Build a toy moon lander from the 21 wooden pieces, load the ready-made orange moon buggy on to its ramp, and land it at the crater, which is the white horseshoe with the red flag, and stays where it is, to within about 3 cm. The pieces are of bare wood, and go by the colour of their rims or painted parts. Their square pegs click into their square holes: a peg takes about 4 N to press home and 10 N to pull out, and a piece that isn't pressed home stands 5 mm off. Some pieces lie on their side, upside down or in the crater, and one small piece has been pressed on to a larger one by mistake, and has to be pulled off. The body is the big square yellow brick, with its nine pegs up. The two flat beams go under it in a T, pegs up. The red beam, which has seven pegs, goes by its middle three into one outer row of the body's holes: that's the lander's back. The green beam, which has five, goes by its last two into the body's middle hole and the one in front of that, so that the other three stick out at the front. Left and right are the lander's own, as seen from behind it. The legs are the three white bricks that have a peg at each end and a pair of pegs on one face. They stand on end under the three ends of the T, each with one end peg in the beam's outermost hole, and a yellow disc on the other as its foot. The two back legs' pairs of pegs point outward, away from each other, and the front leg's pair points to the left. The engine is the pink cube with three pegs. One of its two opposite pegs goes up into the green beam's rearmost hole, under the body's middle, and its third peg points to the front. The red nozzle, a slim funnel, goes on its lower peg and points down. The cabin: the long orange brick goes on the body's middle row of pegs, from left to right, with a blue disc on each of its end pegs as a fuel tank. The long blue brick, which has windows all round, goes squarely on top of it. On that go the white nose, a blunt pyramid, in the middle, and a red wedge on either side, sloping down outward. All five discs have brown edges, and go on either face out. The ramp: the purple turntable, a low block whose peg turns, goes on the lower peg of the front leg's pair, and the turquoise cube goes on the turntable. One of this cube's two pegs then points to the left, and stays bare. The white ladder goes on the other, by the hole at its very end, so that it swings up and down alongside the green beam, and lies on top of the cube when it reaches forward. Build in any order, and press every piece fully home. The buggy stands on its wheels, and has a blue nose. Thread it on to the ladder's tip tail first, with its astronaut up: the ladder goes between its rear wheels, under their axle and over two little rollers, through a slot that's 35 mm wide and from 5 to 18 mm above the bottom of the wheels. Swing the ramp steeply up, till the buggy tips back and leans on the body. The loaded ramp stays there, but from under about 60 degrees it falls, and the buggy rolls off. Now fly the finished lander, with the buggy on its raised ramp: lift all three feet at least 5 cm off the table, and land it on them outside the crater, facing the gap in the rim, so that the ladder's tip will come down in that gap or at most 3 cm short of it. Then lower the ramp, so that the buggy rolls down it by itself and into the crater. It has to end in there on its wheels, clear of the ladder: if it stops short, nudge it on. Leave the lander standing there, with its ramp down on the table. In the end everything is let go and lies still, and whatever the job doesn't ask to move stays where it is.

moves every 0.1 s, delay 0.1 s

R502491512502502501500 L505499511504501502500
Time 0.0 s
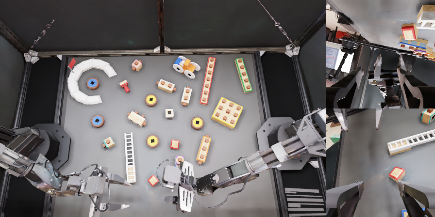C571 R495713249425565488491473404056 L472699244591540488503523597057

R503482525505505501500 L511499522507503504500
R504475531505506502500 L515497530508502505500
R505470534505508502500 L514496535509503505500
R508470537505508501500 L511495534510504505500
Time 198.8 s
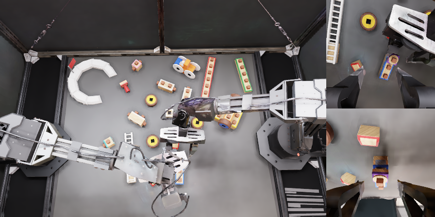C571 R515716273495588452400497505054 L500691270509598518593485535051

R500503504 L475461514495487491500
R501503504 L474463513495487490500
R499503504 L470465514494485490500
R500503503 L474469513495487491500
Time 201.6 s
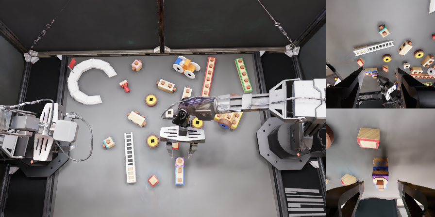C571 R515717274495587452400497505054 L434669285538592503506494600051

L491505502497494497500
L492505501498495498500
L493504502498495497500
L493505501498496497500
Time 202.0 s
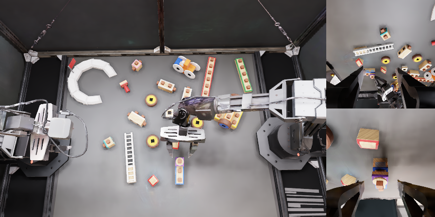C571 R515717274495587452400497506054 L430671285540592503499497600051

L493505502498496498500
L496503502498497498500
L499502502
hold
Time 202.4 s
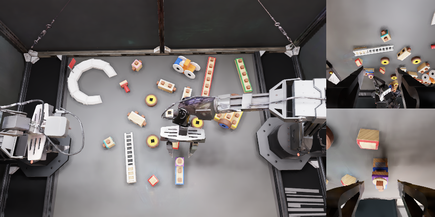C571 R515717274495587452400497506054 L428672285541591502496499600051

hold
hold
hold
hold
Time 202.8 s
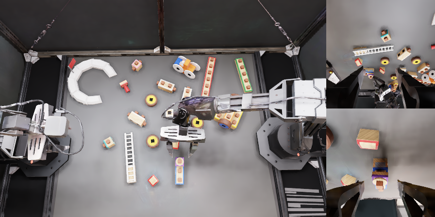C571 R515717274495587452400497506054 L428672285542591502496499600051

hold
hold
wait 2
R499500497500502501500
R498499494
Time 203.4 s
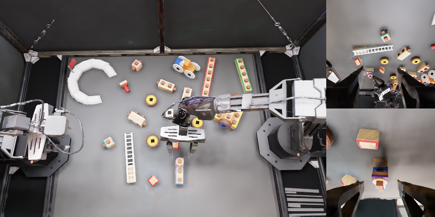C571 R515717274495587452400497506054 L428672285542591502495500600051

R497498491500503501500
R498497489
R499496487500502502500
R499495489
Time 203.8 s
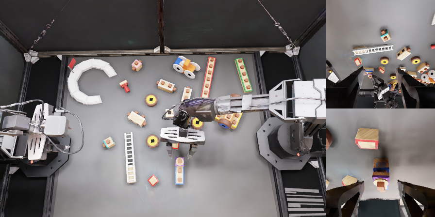C571 R514718272493587452400497509054 L428672285542591502495500600051

R499494493
R499495496
R500495496
R500495496
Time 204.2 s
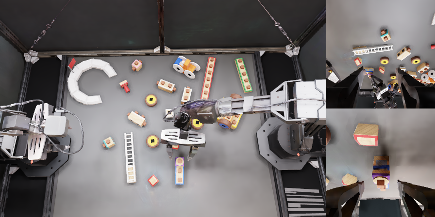C571 R514718271492587452401496510054 L428672285542591502495500600051

R500495496
R500495497
R499495496
R499495496
R499495496
R499495496
R498495497
R499494497
R499495496
R498494496
R499495496
R499495497
R499495497
R500501495500500500500
R499506494
R500508494500499499500
R501509493
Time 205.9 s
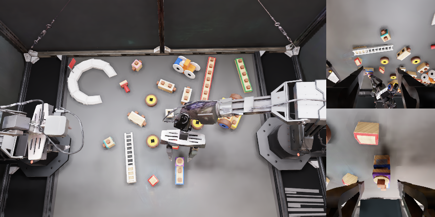C571 R514718271491587452401495510054 L428672285542591502495500600051

R501510494
R501508494
R501509493
R500509493
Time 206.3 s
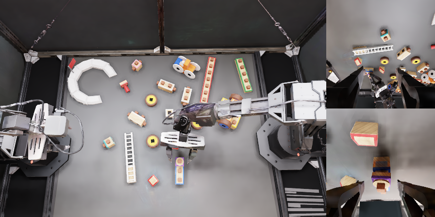C571 R514721269492587452401496510054 L428672285542591502495500600051

R501509494
R502506495
R501505496
R502503497
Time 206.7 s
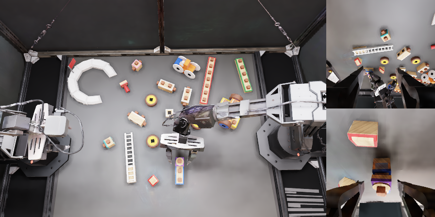C571 R514722268492587452401496510054 L428672285542591502495500600051

R502503497
R502502497
R501503497
R501503497
R501502497
R501502497
R501502498
R501501496
R501501497
R502502497
R501501497
R502503498
R501502497
R502502497
R501502497
R501501497500499499460
R502502498500499499460
R501502498500500499460
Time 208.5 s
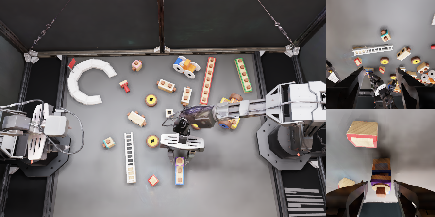C571 R514723268492587452401496510036 L428672285542591502495500600051

R500502497500499499469
R501502497500499499469
R501502498500499499469
R501502498
R500501498
R500502497
R500501498
R500501497
R501502498
R500501497
R501502497
R500501498
R500502498
R500501497
R500501497
R499501497
R500501498
R500501497
R497490503500500501490
R492477508501501503490
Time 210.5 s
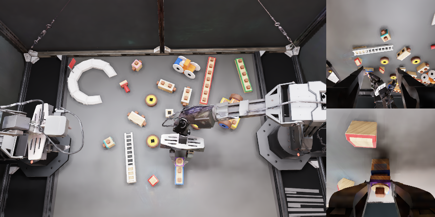C571 R514723268493587452401497510031 L428672285542591502495500600051

R491479524
R491485536501502501490
R492492535500503501490
R495494536500503501490
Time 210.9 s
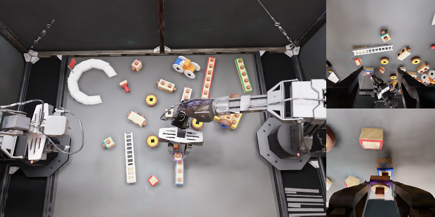C571 R512718275492587452401497511031 L428672285542591502495500600051

R495494538
R496494537500502501490
R497493542501503501490
R500495542500503501490
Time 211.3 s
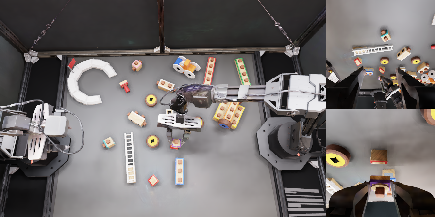C571 R511717285491587452401497513031 L428672285542591502495500600051

R500495540
R502495543500503501490
R503494544501503501490
R504494542
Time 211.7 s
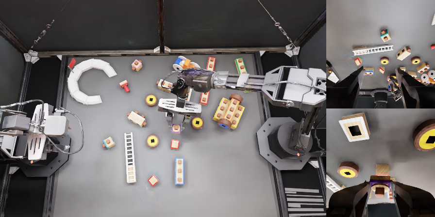C571 R511715298489587452401496516031 L428672285542591502495500600051

R506495542501503500490
R509494543501503500490
R509494541501503501490
R510494541501503501490
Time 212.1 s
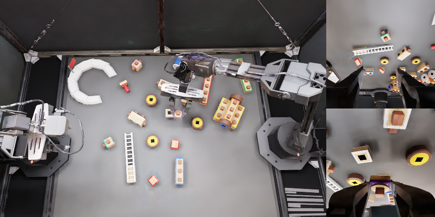C571 R513714312488588453402497519031 L428672285542591502495500600051

R512494542
R513494539501502500490
R515495538500503500490
R514495534
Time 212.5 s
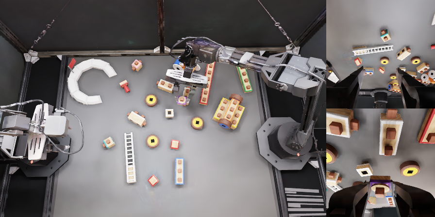C571 R517713326487588454403497522031 L428672285542591502495500600051

R513495531500502501490
R511496527
R506496517
R505501512501501501490
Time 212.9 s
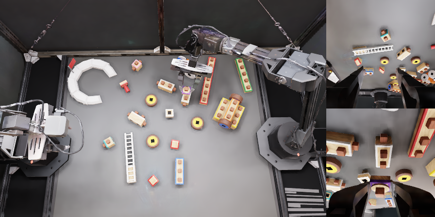C571 R521712336486587454403498525031 L428672285542591502495500600051

R504505508
R504508508501501500490
R505507508
R506508507
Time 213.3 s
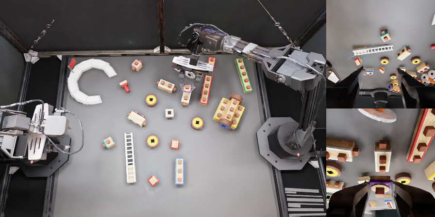C571 R522713338485588454403497525031 L428672285542591502495500600051

R505508506
R505508505
R505507506
R504504504
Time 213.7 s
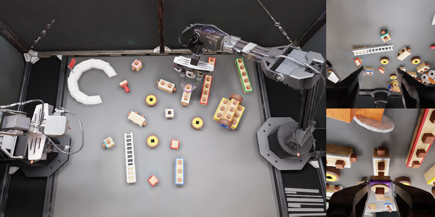C571 R523716339486588454403497526031 L428672285542591502495500600051

R503502502
R502500503
R502500502
R502501502
R502500502
R502500502
R502500501
R502500502
R502500502
R502500502
R502501502
R502500501
R502500502
R501499502
hold
R502500502
R501501502
R502499502
R502500502
R501503502500501501490
R501506502500502501490
